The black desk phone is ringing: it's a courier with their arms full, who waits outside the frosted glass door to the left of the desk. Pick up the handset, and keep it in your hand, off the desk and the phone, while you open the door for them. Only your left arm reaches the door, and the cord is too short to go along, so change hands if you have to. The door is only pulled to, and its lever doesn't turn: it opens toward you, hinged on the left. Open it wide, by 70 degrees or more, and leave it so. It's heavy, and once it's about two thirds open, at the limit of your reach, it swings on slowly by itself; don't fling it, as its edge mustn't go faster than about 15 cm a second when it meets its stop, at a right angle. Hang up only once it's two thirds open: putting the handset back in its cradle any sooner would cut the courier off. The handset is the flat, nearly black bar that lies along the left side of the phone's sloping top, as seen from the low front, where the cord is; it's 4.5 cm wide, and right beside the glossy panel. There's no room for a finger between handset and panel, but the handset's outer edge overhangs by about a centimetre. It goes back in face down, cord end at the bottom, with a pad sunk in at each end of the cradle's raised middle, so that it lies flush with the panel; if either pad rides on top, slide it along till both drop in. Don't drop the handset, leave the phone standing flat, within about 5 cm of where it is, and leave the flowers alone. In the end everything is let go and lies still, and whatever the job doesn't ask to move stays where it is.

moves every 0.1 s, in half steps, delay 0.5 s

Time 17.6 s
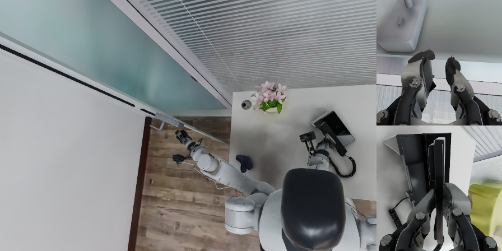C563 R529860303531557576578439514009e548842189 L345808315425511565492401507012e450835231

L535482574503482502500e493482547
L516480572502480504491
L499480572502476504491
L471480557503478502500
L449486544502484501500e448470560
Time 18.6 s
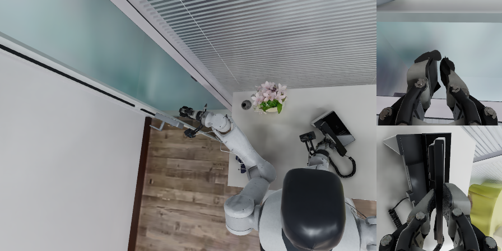C563 R529860303531557576578439514009e548842189 L349801342407506536494400502000e450824256

L488500481
L487500471
L488502470
L486500464
L479498453
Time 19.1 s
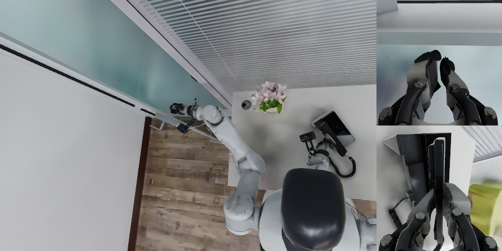C563 R529860303531557576578439514009e548842189 L337799346404505526495400501000e439818264

L471496439499494502500
L468494432499492502500
L466492429500494500500
L464490428
L469492438
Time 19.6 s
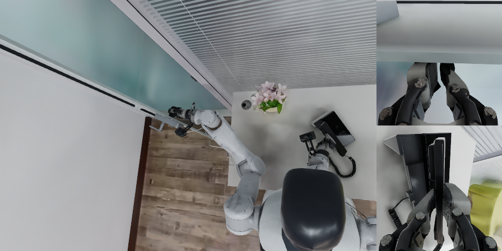C563 R529860303531557576578439514009e548842189 L335799341404506528494400501000e439821261

L468492440499496502500
L467492438
L469494442
L467494441500496500500
L464492439
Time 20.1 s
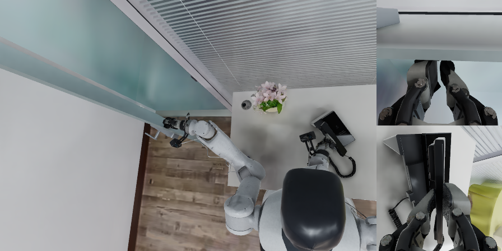C563 R529860303531557576578439514009e548842189 L326797323403506525494400501000e437826255

L465492445
L462490438
L460490434501496503500
L465492442
L460492442
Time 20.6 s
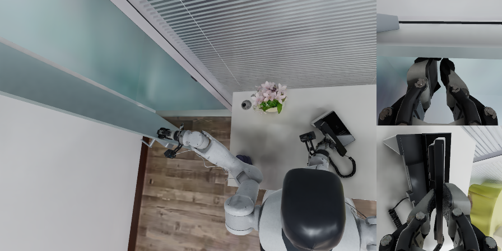C563 R529860303531557576578439514009e548842189 L318796310403507525494400501000e434830249

L457492442500496500500
L463492445e481500493
L462492447
L456494444
L460494446
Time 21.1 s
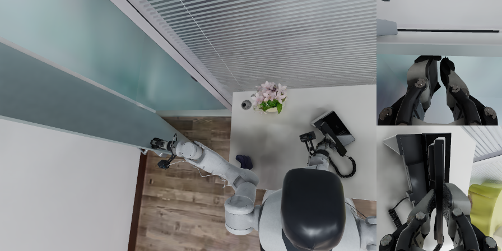C563 R529860303531557576578439514009e548842189 L309795296403505523495400501000e428832245

L456494444497494501500
L453494442
L458494450
L456498449
L452500448
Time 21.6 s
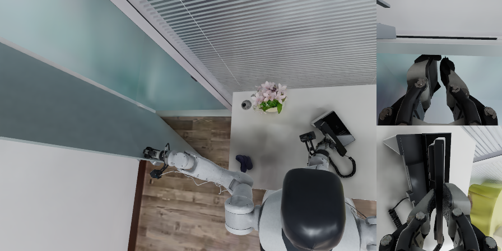C563 R529860303531557576578439514009e548842189 L300793285403506523494400500000e422832242

L456500453
L454500452500496500500
L450500452
L455500455500496500500
L451500453
